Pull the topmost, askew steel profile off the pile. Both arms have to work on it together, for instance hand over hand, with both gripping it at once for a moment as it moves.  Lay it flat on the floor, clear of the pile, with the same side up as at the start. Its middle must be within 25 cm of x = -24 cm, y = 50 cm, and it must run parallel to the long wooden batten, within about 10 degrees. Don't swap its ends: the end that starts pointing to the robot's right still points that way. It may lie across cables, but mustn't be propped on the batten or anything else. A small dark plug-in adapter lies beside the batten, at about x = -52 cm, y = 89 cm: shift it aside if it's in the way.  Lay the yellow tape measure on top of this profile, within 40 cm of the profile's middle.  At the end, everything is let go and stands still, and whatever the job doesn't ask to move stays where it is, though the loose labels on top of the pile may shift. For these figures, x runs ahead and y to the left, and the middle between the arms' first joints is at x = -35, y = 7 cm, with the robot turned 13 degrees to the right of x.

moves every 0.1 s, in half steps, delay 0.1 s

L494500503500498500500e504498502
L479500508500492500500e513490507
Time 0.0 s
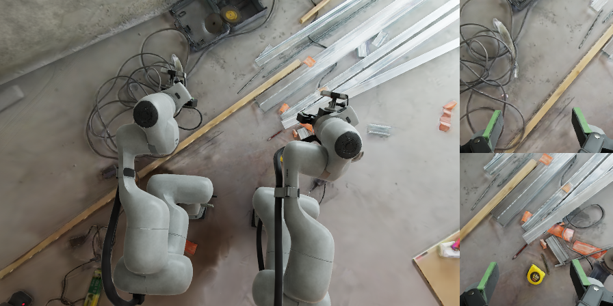C581 R584726321507586551599501484091e546686174 L454728341508587549598501483090e447685190

L451502517498482500500e530480517
L418504528498470498500e547466532
L383504539498458498500e563450548
L350504545496448498500e573436569
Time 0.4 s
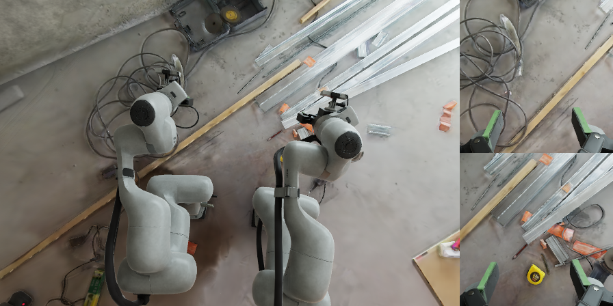C581 R584726321507586551599501484091e546686174 L445730342503587549600500493090e453683193

L317508544496438498500e575424591
L287514537494430499500e571418614
L259520521494424499500e563414633
L233530500492418499500e547414650
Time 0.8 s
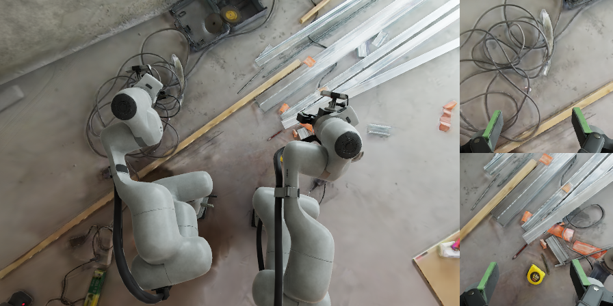C581 R584726321507586551599501484091e546686174 L417732345489588546597498526090e464674204

L212538472492414499500e524418664
L291528478494438499500e504440626
L283536455494436499500e484446628
L265544422496428498500e465452632
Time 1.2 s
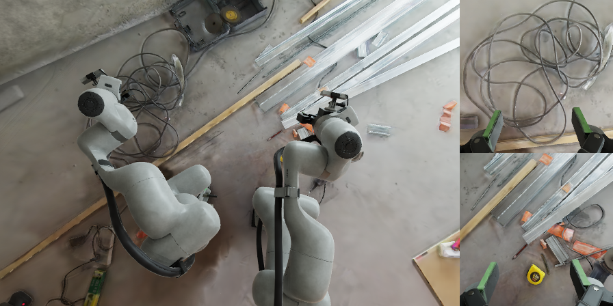C581 R584726321507586551599501484091e546686174 L384738340477590537583498556090e469666221

L226558372496414498500e445456640
L291546396496436500500e448468608
L290558368496434498500e426474604
L291568335496428498500e405482596
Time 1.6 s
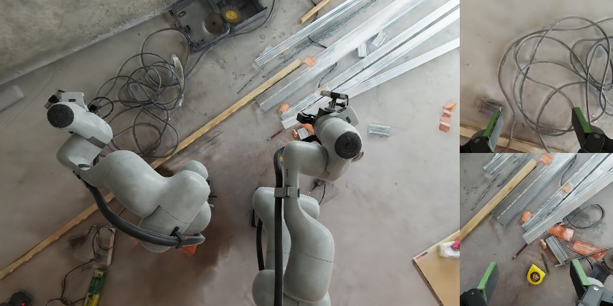C581 R584726321507586551599501484091e546686174 L348747319467591523554499584090e463660239

L339550369498444500500e423488572
L333564327498438498500e404494564
L337576293498432498500e386502551
L373556335498448500500e409504537
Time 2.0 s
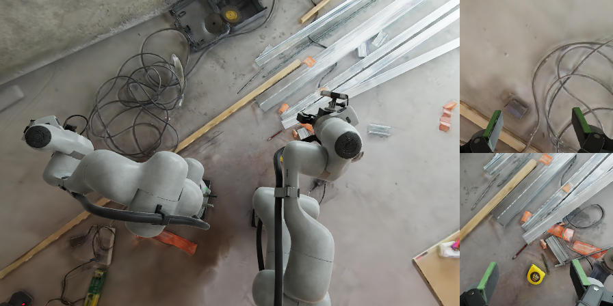C581 R584726321507586551599501484091e546686174 L326756296464592512528499596090e453658247

L376570299498444500500e394510524
L390582276498438500500e384518509
L415560327498452502500e410516505
L426572298498450500500e403522493
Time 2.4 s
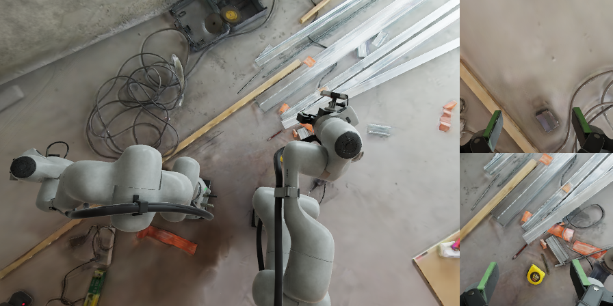C581 R584726321507586551599501484091e546686174 L311767263464593500498499600090e440659251

L441578287498446500500e402528481
L455586261500442500500e398532466
L470590256500444500500e401538453
L485584282500450502500e415538448
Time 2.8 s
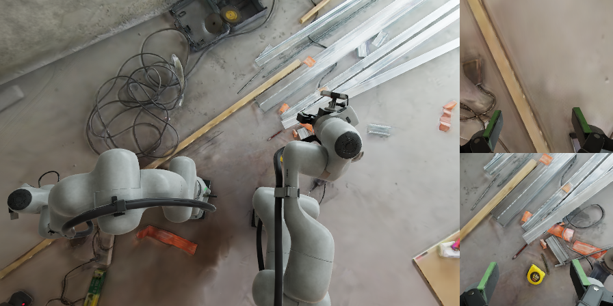C581 R584726321507586551599501484091e546686174 L305782224468594489467500594090e426663247

L491570328500458502500e429534451
L492552378500468504500e448530461
L487530427500480504500e465520473
L483512468500490504500e481512486
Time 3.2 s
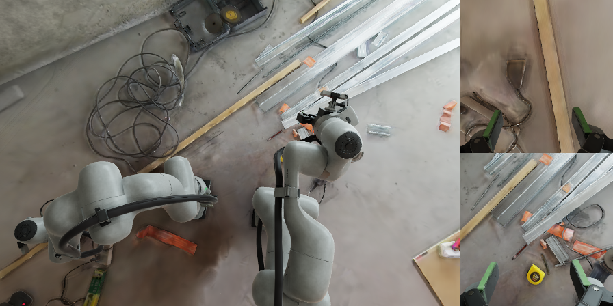C581 R584726321507586551599501484091e546686174 L308792200472595483451501587090e417667241

L481498492498496504500
L480492502
L482492504
L486492501
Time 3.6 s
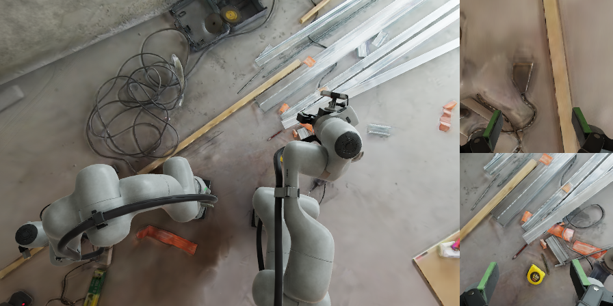C581 R584726321507586551599501484091e546686174 L307793198472595483449501586090e415668240

L486494501
L488494501
L492496499
L496500498
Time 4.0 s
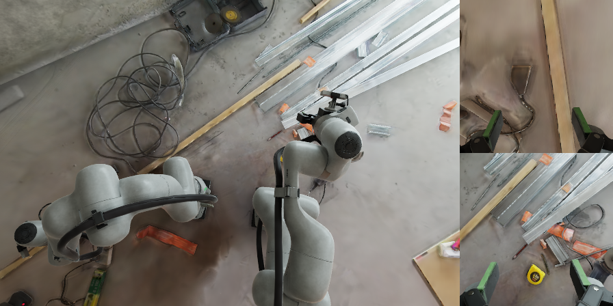C581 R584726321507586551599501484091e546686174 L306792198471594482448501586090e415668240

hold
hold
hold
hold
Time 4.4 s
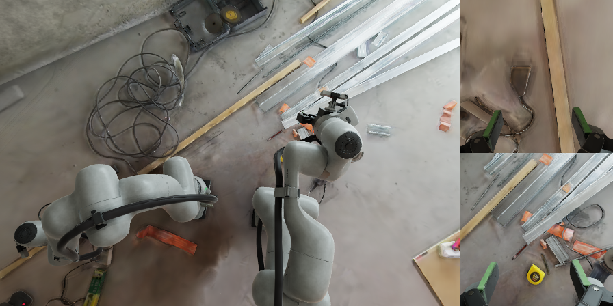C581 R584726321507586551599501484091e546686174 L305792198471594482448500586090e415668240

hold
hold
R514506503500504500500 L496512498502500498460
R529510505498508500500 L490528497504500496460
R555522511498516500500 L483544496505500493460
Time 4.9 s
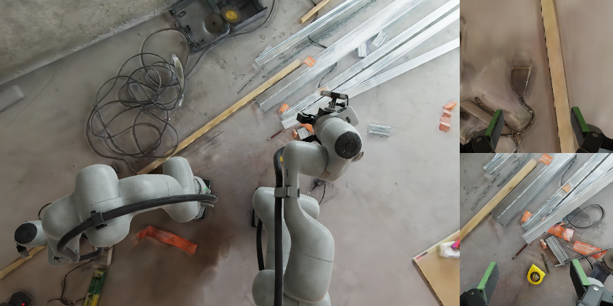C581 R585726321507586550599501484091e546685176 L305793198471594482448500586078e413669239

R580530518496524500500 L479556494507500491460
R594534521496526498500 L477560494507500489460
R603538522494528499500 L475564494509500487460
R605536524494530499500 L477564494509500487460
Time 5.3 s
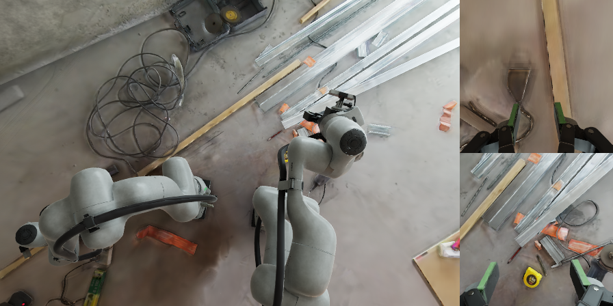C581 R595731323512587548597502474091e544680181 L302801197474595484447500585039e408673237

R603532524494528499500 L478562496509502487460
R605528524494528499500 L482564496509502487470
R605528526494530501500 L484564498509502485480
R605528526494530501500 L486564497509502487489
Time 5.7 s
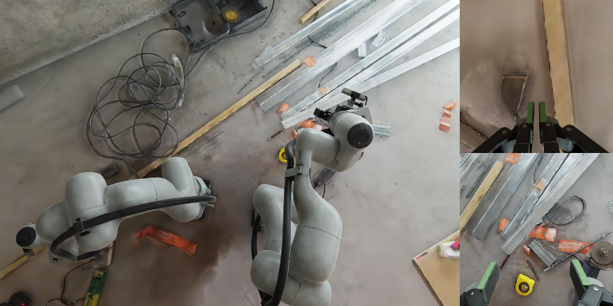C581 R606736326516588545593502463091e543673190 L299809196478596486447500585006e402678234

R605528526494530499500 L488564501509502487500
R607530526494528499500 L492566503509502489500
R605530526494528499500 L496566502507502489500
R607530526494528501500 L505552487507504491500
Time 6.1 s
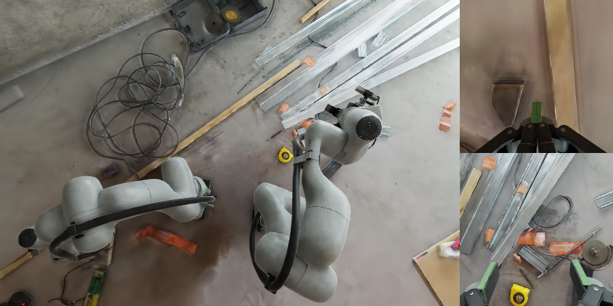C581 R619741328521589541587502451091e546666201 L298819195481597488446500584000e396684232

R609530526494530501500 L511538471505504491500
R607528526494528501500 L516524458505502493500
R609530526494528499500 L521510450506502495500
R609530528494528499500 L523504448506502495500
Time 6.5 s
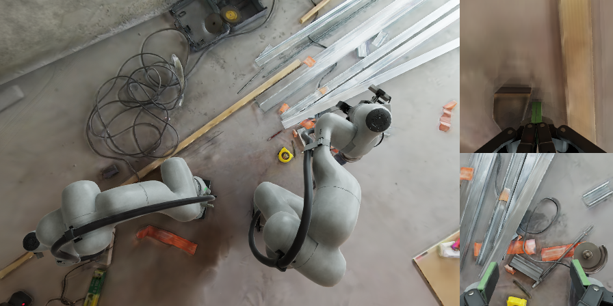C581 R632746331525590536580502440091e550661214 L299825190484598489446501584000e393689229

R607530526494528499500 L525500449504504496500
R607532528496528500500 L525500451504504496500
R609532528496528500500 L526500455506504495500
R607530526496528500500 L524500459506504495500
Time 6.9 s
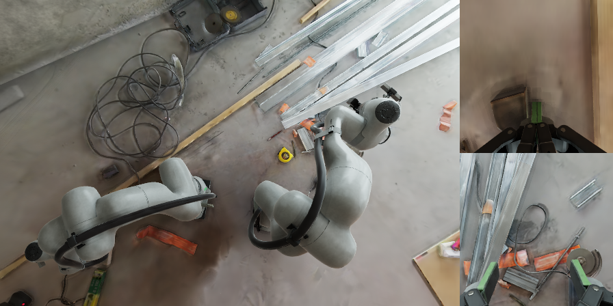C581 R645751334528591530571502430091e556659227 L302825181484598488446501584000e394689225

R609530526496528500500 L521500468506504495500
R611530527496528500500 L518502476506504495500
R609530526496528500500 L515502485506502495500
R609532528496528500500 L510492499506502495500
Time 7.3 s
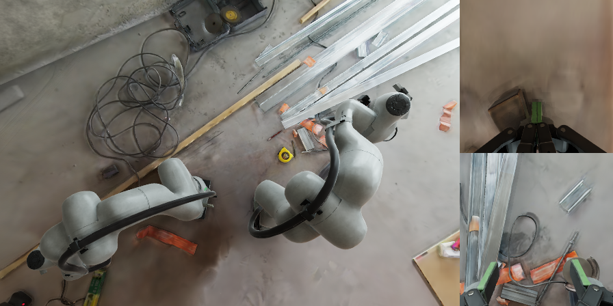C581 R660757337530592524560502420091e565659240 L305825174483598488446501584000e396689221

R609532528496528500500 L507482511506504495500
R607532528496528500500 L506474522506504495500
R607532526496528500500 L514456541504504498500
R609532526496530502500 L524438558
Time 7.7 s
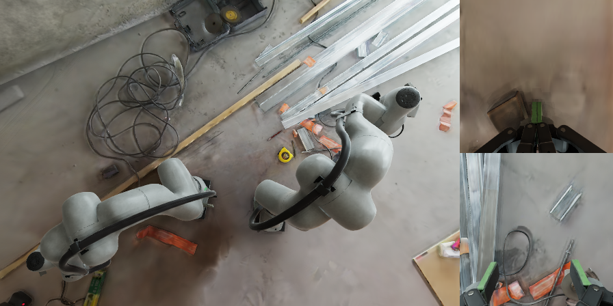C581 R672761339532593520551501414091e572661250 L304825174483598488447501585000e396689221

R605532524496528502500 L535428571502502498500
R592528521496526504500 L551422586500500500500
R578524519496522504500 L563422592500500502500
R564518518496520504500 L571428586498500502500
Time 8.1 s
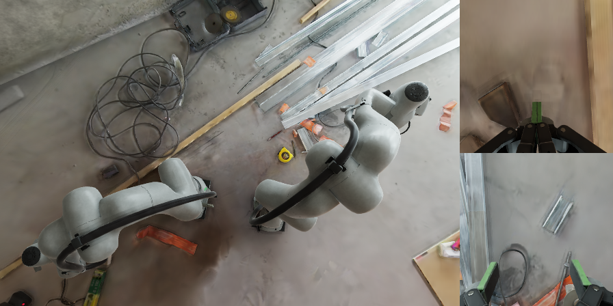C581 R685767342534593515540500408091e580666260 L303817181481597489448500585000e399684226

R552510515498516504500 L574430581496500504540
R541506512498514504500 L576432579494498505540
R535504509498512504500 L574434575494498505540
R525502506498510504500 L572432577495498507540
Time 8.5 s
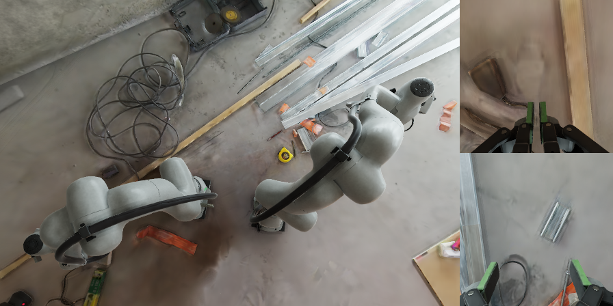C581 R692769344534593511533499406091e585669266 L309807194478597487448499585020e408674233

R516500502500508504500 L572430579495498507540
R510498501500506504500 L570434576495500507540
R506496499500504504500 L570432576495500507540
R504494500500504504500 L570432576495498509540
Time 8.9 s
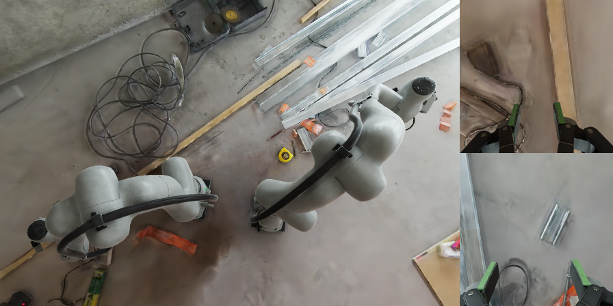C581 R694770345534593511532499405091e586671267 L314799205474595484448500586057e417667240

R504494500 L567434574497498508534
R504496500 L568434576497498508524
R504498500 L570434576497498508515
L567438572497498508506
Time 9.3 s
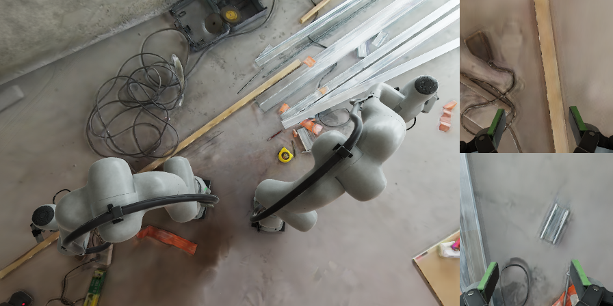C581 R694769345533594510531500405091e586671267 L319792214471594482448501586087e427663244

L569438574497498508500
L570438576497498506500
L569440574496498504500
L571438573496498504500
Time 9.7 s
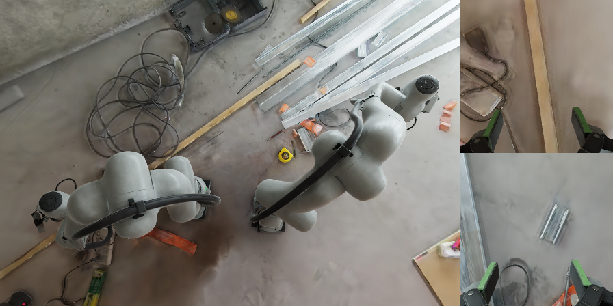C581 R695769345533594510530500405091e586671267 L324784224465592480448499586090e439659247

L571438569496498504500
L568442564494498505500
L561458546
L556464539
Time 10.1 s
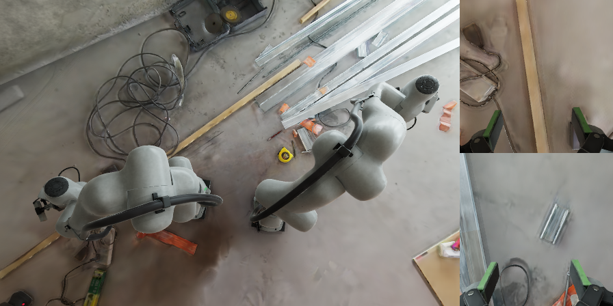C581 R695769345533594510530500405091e587671267 L329774236461589478449499586090e452658251

L551472531496496500500
L547474530
L545478528
L543480524
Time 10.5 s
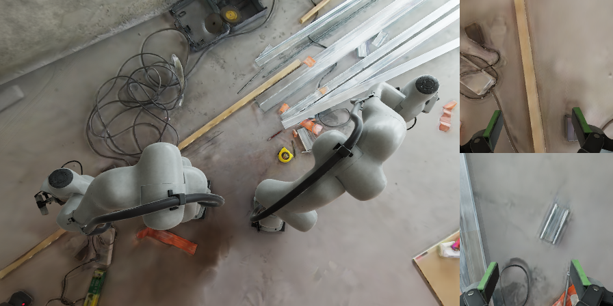C581 R695769345533594510530500405091e587671267 L332771239460589477449499586090e459658252

L540484520498498498500
L538486518
L538488518
L536488519
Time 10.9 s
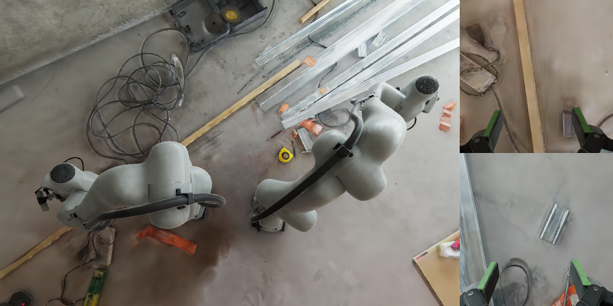C581 R695769345533594510530500405091e587671267 L334768242459588476449500586090e463659253

L536490517500496498500
L533494513
L531496509
L529500505
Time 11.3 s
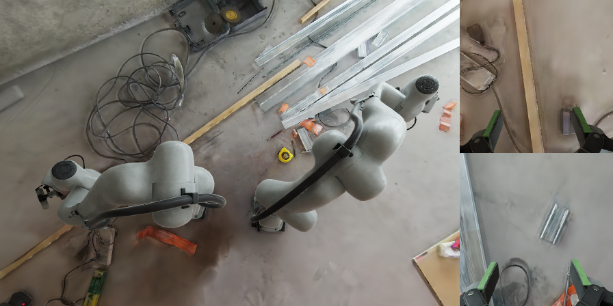C581 R695769345533594510530500405091e587671267 L335767244458587475449500586090e465659253

L528500503
L526500503
L526500503
L523500506
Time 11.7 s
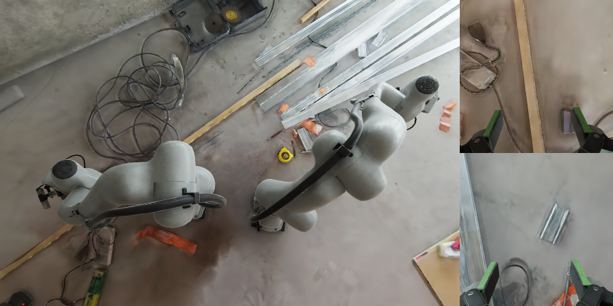C581 R695769345533594510530500405091e587671267 L336767244459588475448501586090e466659253

L517498504
L510498503
hold
hold
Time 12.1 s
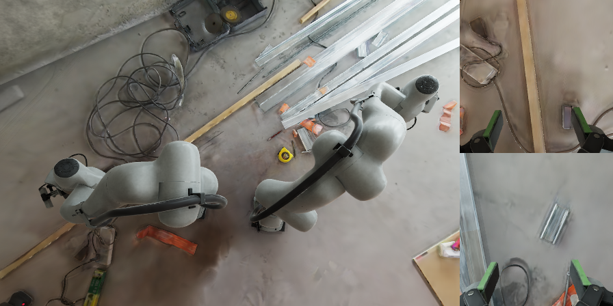C581 R695769345533594510530500405091e586671267 L338767245460588475447500585090e469660253

L498502498
L496504498
L496502498
L496502500
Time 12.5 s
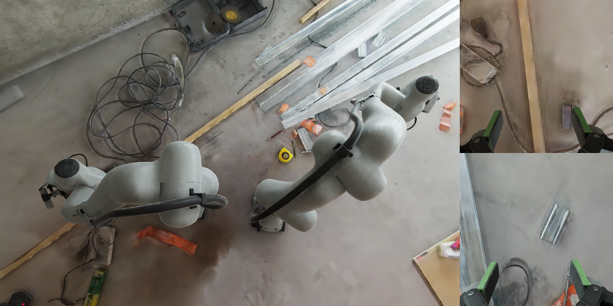C581 R695769345533594510530500405091e586671267 L339767244460588475447500585090e469660253

L496502500
L496502500
L496502500
L496502500
L496502500
L496502500
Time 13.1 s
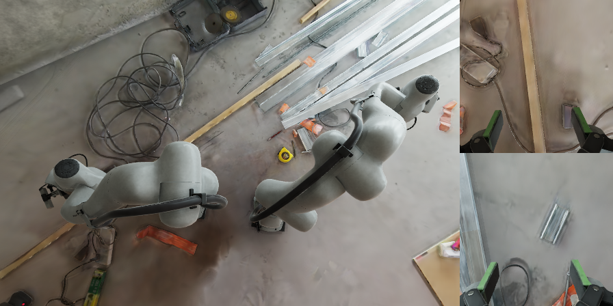C581 R695769345533594510530500405091e586671267 L339767244460588475447500585090e469660253

L496500500
L494498501
L494498501
L494498501
L494498505e496500498
L491498515502500502500e494498497
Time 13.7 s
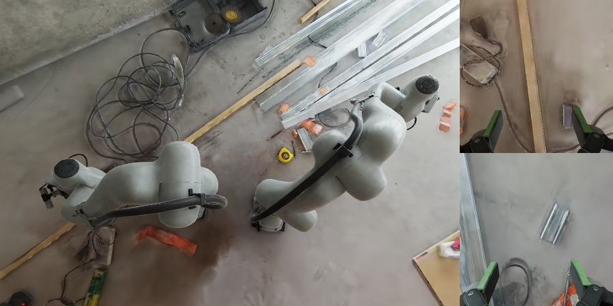C581 R694769345533594510530500405091e586671267 L339767244460588475447500585090e469660253

L489498531504502502500e491498493
L485500554508500501500e485498489
L483500576510500501500e479496488
L481502598514498501500e471496487
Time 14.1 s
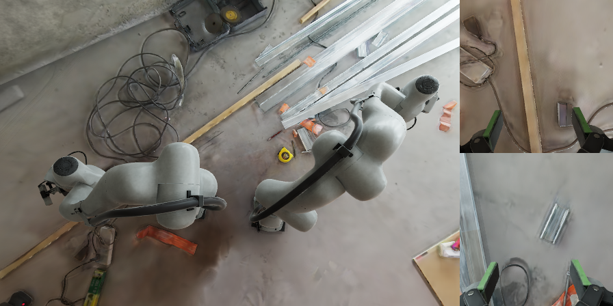C581 R694769345533594510530500405091e586671267 L337767249459589477449499586090e468659252

L483502618516498498500e464494485
L487504638516498496500e456494486
L493504653518496494500e451494489
L501506671518496494500e445494493
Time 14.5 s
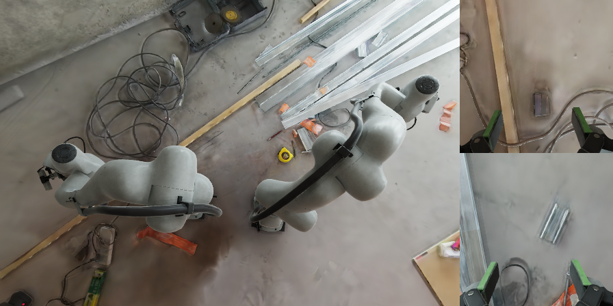C581 R694769344533594510530500405091e586671267 L335767268459590486451491587090e463659250

L512508686519496492500e442496500
L526510700519496490500e438496508
L543512713517496488500e435498518
L562512723517496486500e436500528
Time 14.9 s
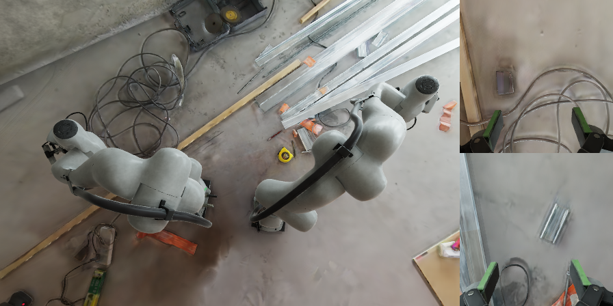C581 R694769344533594510530500405091e586671267 L339768302462592497452483586090e455658250

L583514729515496485500e438502540
L605516733514496483500e443504552
L629518733512494481500e450508563
L655522730508494481500e459510572
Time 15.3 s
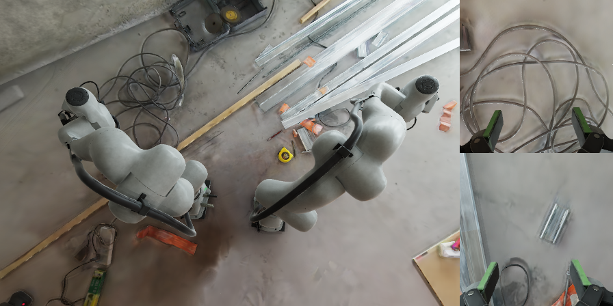C581 R694769344533594510530500405091e586671267 L352769334469595506452479585090e448658255

L682524723506494479500e470512581
L708526713504496480500e482516588
L646518642501494486500e490512565
L663518631499494488500e500514566
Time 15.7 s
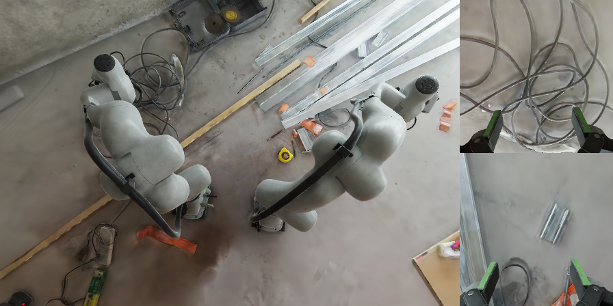C581 R694769344533594510530500405091e586671267 L381773368479597511451480585090e445660265

L691520624497494486500e515518571
L748522633496496484500e532520579
L698518597497496488500e532518563
L728522592495496490500e547520568
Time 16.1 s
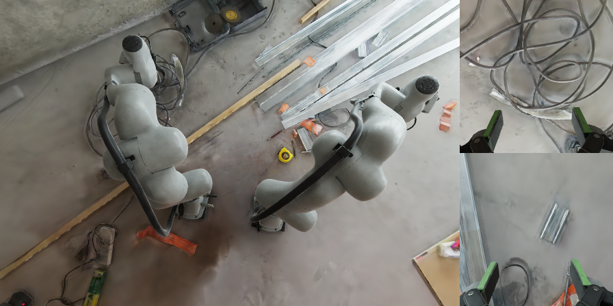C581 R694769344533594510530500405091e586671267 L410776387486598511450483585090e447662275

L755524578493496491500e559524567
L790528564491496491500e575528567
L709520540491496495500e557522549
L715522523492496497500e567526544
